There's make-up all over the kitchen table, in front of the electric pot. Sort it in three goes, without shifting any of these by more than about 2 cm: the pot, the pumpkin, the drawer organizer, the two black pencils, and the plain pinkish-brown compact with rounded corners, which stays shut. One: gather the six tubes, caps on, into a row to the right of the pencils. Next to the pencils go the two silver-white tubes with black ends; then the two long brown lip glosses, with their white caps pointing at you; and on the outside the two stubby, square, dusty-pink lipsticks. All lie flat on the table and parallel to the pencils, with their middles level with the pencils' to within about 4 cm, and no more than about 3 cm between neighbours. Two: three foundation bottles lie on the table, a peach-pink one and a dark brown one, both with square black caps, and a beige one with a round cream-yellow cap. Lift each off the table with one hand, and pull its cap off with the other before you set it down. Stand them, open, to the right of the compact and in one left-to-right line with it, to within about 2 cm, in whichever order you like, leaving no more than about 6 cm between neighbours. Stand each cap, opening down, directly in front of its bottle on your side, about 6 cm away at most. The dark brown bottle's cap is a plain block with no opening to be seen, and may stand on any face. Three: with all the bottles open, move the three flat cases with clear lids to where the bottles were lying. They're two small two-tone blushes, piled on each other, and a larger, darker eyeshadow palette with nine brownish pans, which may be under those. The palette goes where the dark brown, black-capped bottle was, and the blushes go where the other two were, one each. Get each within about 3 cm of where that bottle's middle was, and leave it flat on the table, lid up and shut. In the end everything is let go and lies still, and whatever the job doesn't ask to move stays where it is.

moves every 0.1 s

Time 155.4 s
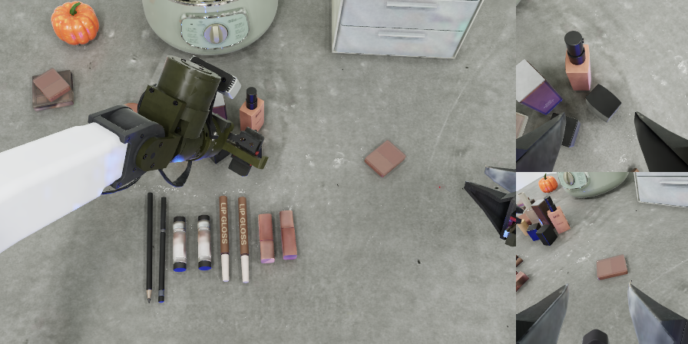C561 R572645329433539564574530560047 L489653352536577552584497446056

L461496509497479500505
L461496509497479500505
L461496509497479500500
L461496509498480500500
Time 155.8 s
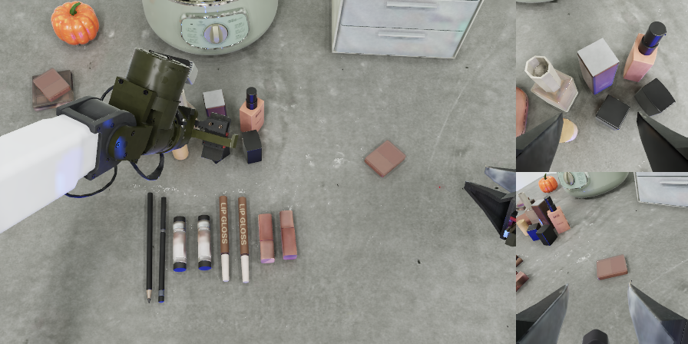C561 R572645329433539564574530560047 L475653355522580556595496469060

L460496509498480500500
L460496509498479500500
L461496509497479500500
L462494510498479500500
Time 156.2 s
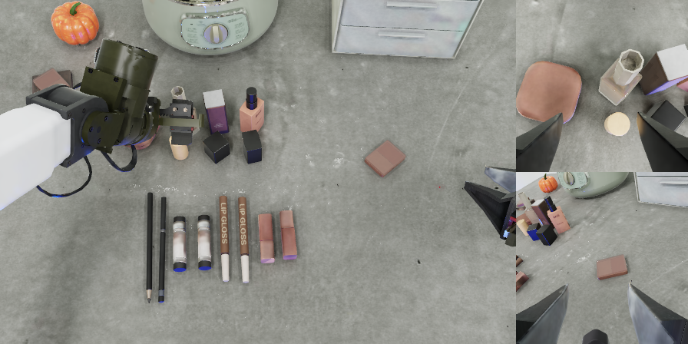C561 R572645329433539564574530560047 L462653357509583556599495491060

L462494512498479500500
L461496511498480501500
L461497512498480501500
L462497513498479501500
